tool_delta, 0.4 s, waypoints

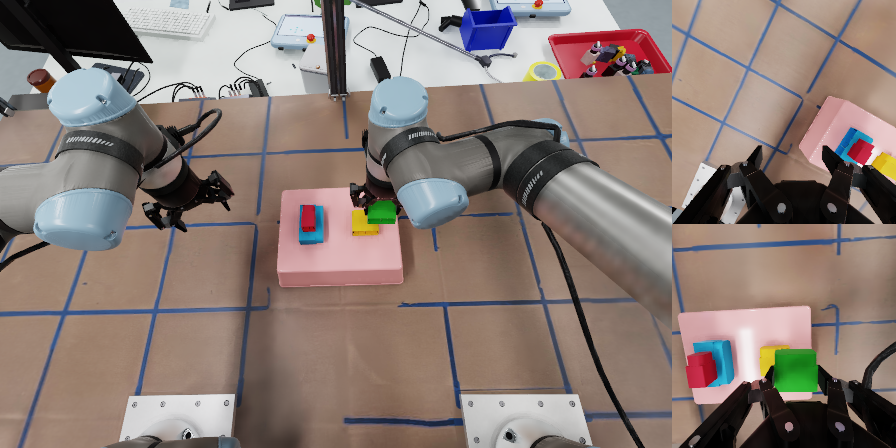R 67 627 317, 0 100 0, 100 0 -2, 62. L -292 559 275, 0 100 0, 88 0 48, 87. Camera 802, -5 91 41, 100 5 0

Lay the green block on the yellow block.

R493465491500500498460 L500500500500500500499
